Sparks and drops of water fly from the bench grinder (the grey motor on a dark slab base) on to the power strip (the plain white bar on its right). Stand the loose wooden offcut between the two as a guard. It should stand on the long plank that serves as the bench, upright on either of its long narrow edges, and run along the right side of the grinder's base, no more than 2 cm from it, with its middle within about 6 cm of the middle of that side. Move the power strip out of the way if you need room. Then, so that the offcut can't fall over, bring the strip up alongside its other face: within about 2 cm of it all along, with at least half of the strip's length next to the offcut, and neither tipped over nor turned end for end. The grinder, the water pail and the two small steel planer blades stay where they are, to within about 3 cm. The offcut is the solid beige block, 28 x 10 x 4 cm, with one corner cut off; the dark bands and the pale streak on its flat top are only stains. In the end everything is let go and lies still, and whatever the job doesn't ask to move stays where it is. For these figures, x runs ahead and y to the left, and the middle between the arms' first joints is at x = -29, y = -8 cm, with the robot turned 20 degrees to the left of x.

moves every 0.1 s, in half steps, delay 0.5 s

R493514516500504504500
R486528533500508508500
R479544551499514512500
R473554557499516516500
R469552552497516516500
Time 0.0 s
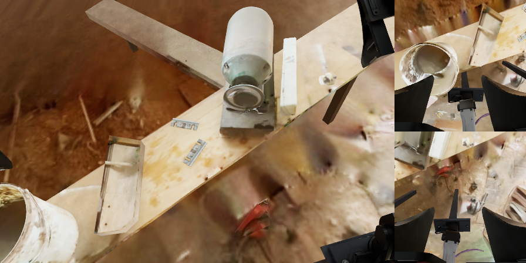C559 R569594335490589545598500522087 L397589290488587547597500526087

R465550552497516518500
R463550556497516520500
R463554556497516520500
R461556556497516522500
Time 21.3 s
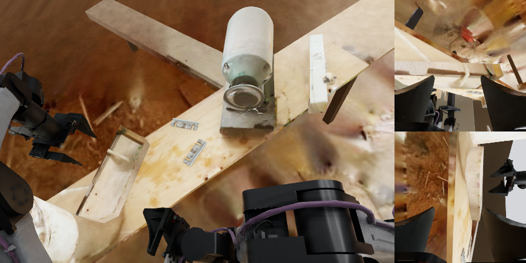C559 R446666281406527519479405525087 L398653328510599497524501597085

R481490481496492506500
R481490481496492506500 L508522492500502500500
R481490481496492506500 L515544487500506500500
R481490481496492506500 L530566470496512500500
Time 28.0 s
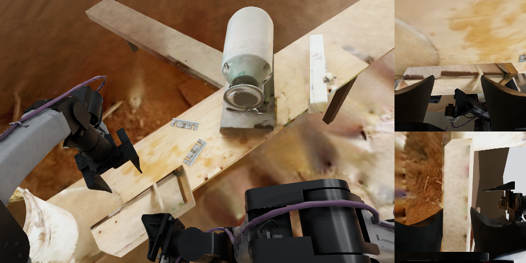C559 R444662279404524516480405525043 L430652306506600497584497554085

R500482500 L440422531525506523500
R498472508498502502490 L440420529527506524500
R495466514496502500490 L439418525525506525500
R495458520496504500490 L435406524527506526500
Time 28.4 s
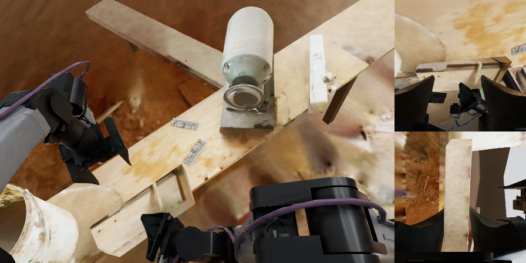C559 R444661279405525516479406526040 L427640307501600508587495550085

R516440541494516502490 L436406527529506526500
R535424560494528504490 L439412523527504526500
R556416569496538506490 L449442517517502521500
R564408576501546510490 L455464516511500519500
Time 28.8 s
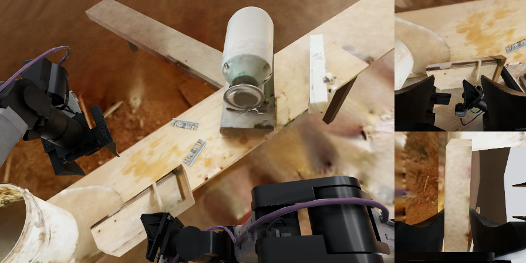C559 R444660279405526516479406526039 L423629309497598518589495545085

R558404573505548514490 L459478514505498514500
R552390571507550518490 L461482514505496514500
R552376569509550521490 L461482516505496514500
R547374563509548521490 L463484516505496514500
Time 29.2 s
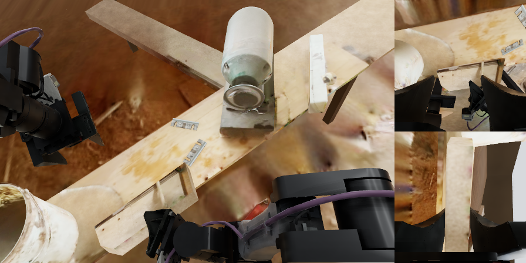C559 R448657281407533518473409531037 L420617311492595530591495541085

R545370563511548521490 L463484516507496514500
R545368563511550519490 L463484516505496512500
R543368560509548519490 L463484516505496512500
R535352562511550523490 L463484516505496512500
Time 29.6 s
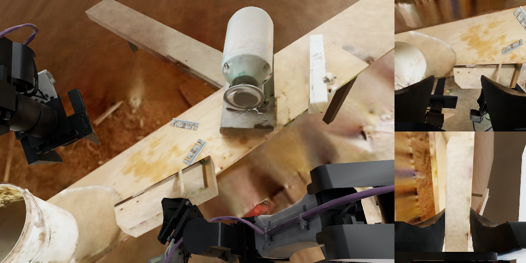C559 R459653288414538534475410537037 L419616311491595531592495540085

R511360551511538527490 L463486516505496512500
R507348550512538531490 L463486516505496512500
R515344553511542527490 L463486516505496512500
R515362547511536523490 L465486516505496512500
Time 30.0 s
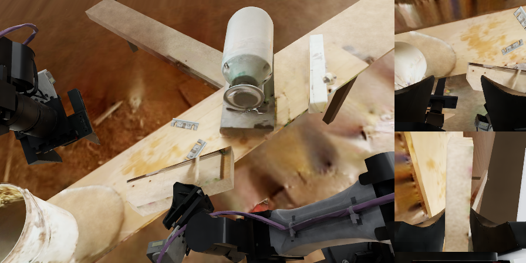C559 R468645294422539549480410540037 L419616311491595531592496540085

R506374540512530529490 L465486516505496512500
R512368545511532527490 L471490512503496512500
R523358553511538521490 L475492513503496510500
R519360551511534525490 L475492513503496510500
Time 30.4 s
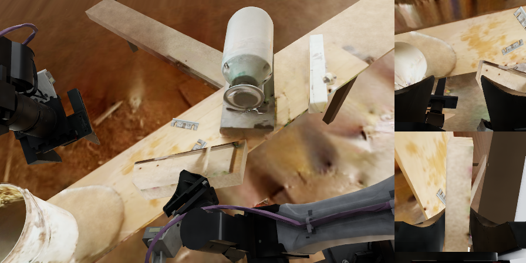C559 R472637298430539560485410541037 L419616311491595531592496540085

R521342555512538529490 L477492513504496508500
R518364545513530525490 L477492513504498508500
R516382539513526525490 L477492513504498508500
R524372545513530523490 L477492513504496508500
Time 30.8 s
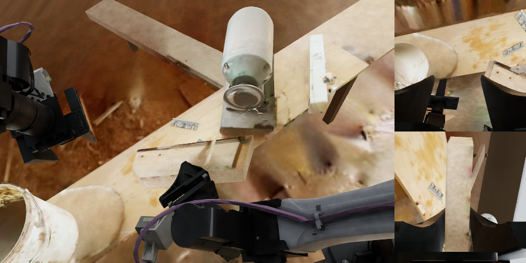C559 R474631301436540566488410543037 L417615311489594532592497540085

R531354556511538519490 L477492513504496508500
R527356552513534523490 L477492513504496508500
R529346556514538529490 L477492513504496508500
R530374544515532523490 L477492513504496508500
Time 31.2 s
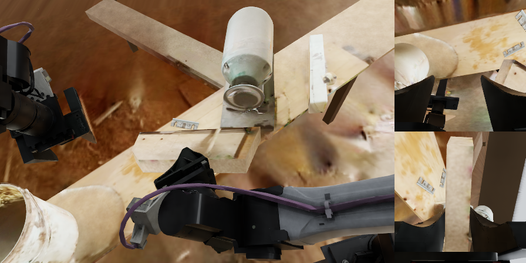C559 R475623305442539572494410543037 L417615311489594532592497540085

R537366552515536521490 L477492513504496508500
R545356561513540519490 L481496509502498506500
R539370552515534519490 L488502507
R539366556515536523490 L494506506
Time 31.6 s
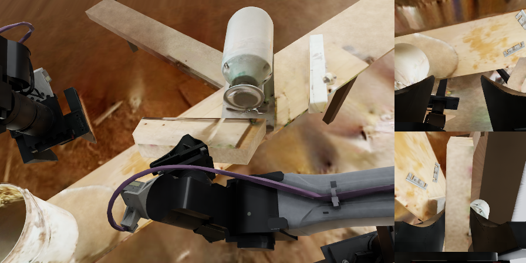C559 R477614309449539576498410545037 L417615311489594532592497540085

R536394542513530515490 L496506506
R541386552513534515490 L496506506
R549382561513538515490 L496506506
R556376569513544513490 L498506506
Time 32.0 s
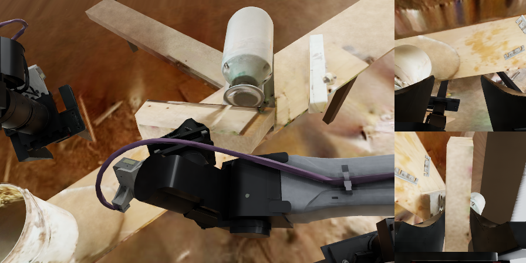C559 R479606313455539580503411545037 L415613312486593534591499541085

R549390557515538513490 L498506506
R551394559515538515490 L498506506
R561398561513538513490 L498506504
R570394572511542513490 L498506504
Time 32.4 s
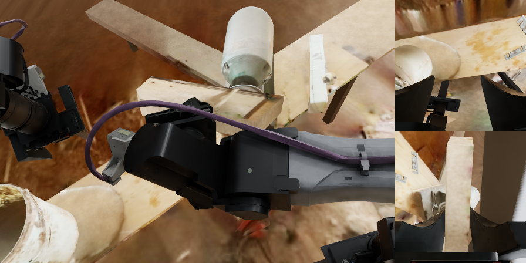C559 R483597318462539584509411545037 L415613312486593534591499541085

R559404557513536513490 L498506504
R563408556515536513490 L498506504
R571414560513536511490 L500506504
R580414569511540511490 L500506504
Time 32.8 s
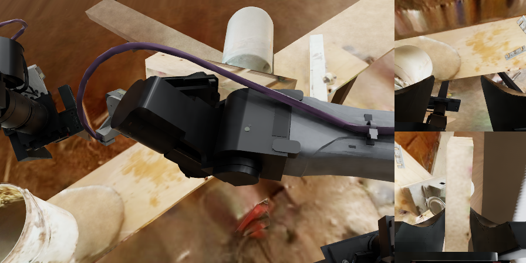C559 R487589325472540587516412545037 L414613312486593534591499541085

R569420556513534511490 L500506504
R569428554513532513490 L500506504
R577438556509534511490 L500506504
R585442563507536510490 L500504504
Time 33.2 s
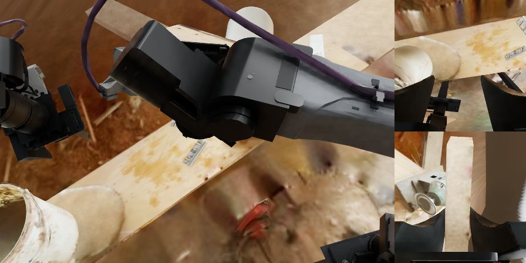C559 R493582334483541589524414545037 L414613312486593534591499541085

R571444552511532511490
R571450548511530513490
R577456548509530513490
R585462555505532514490
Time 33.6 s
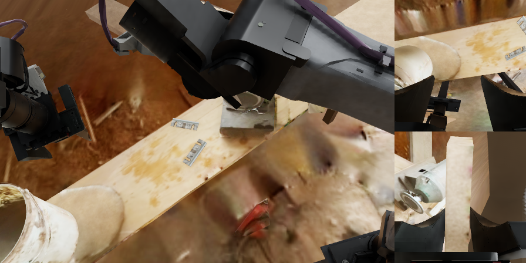C559 R502578343494544590533416543037 L414614312486593533591499541085

R576460546509528511490
R574468544509528513490
R576474544507528514490
R579482550505530516490
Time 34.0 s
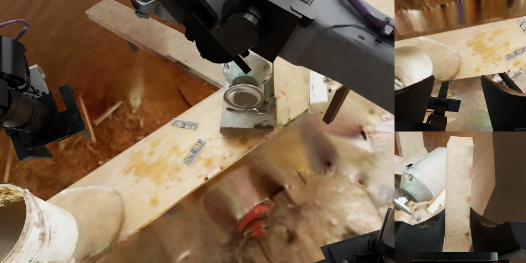C559 R510577350503546589541419541037 L414614313486593533591499541085

R570476540507528510490
R568482538509528513490
R570486540509528517490
R570494540507528520490
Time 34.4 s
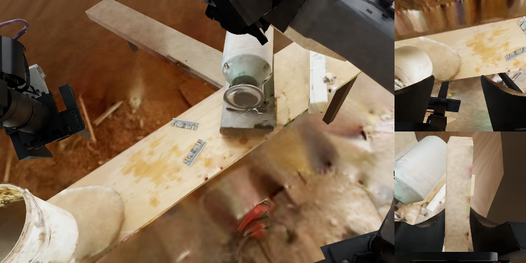C559 R520579358510550586551423539037 L414614313486593533591499541085

R580510544505532520490
R578524544503534522490
R562524536501528518490
R556530533501528522490
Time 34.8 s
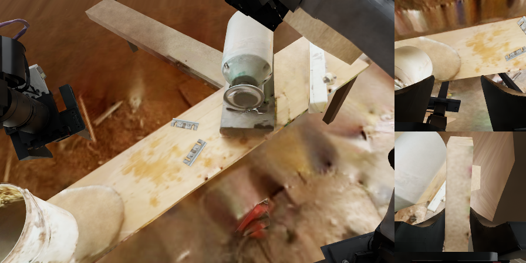C559 R528583364516555582562430535037 L414614313486593533591499541085

R552536535502530528490
R545526527503526522490
R543530524503526524490
R538536528504528530490
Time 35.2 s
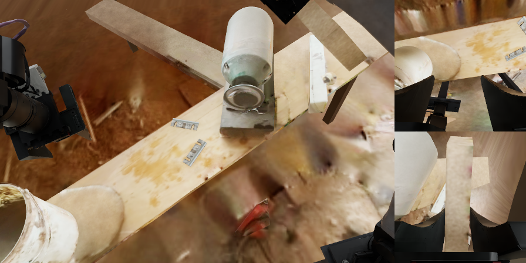C559 R538588371520560577575440528037 L414614313486593533591499541085

R533546526504530536490
R531548522504532540490
R517544515508532542490
R505540512510530545490
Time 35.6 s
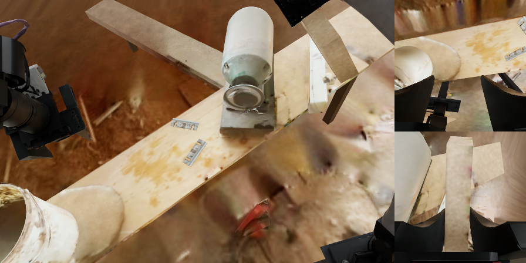C559 R544597375520566572586453520037 L414614313486593533591499541085

R494536504511530547490
R488526501515530547490
R486518499518526541490
R486512499518522535490
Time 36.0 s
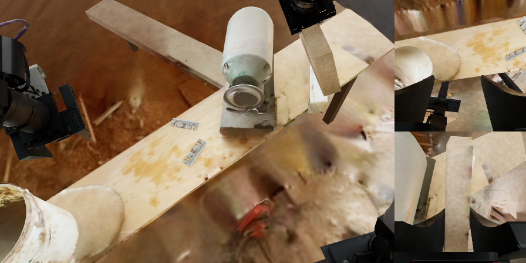C559 R547610379517572567595470509037 L414614313486593533591499541085

R494506502519518525490
R502508504517514517490
R506508506517510511490
R507502510516506507490
